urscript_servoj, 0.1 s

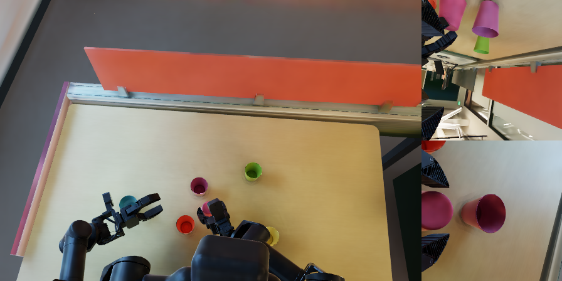R joints -7 -20 56 -102 -35 36 -33, 352 62 84, 61 36 -71, 50 -87 0, 65. L joints 14 39 8 -78 96 67 -36, 329 240 211, 53 -84 -10, 17 -1 98, 94. Camera 16 43 1495, 41 2 -91, 7 -100 1
servoj([-0.1211, -0.3471, 0.9689, -1.7885, -0.6186, 0.6260, -0.5748]) # right
rq_move(97) # right
servoj([0.2448, 0.6861, 0.1356, -1.3579, 1.6822, 1.1669, -0.6365]) # left
rq_move(26) # left

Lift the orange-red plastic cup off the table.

servoj([-0.1092, -0.3717, 0.9546, -1.8772, -0.6496, 0.6806, -0.6116]) # right
rq_move(98) # right
rq_move(25) # left
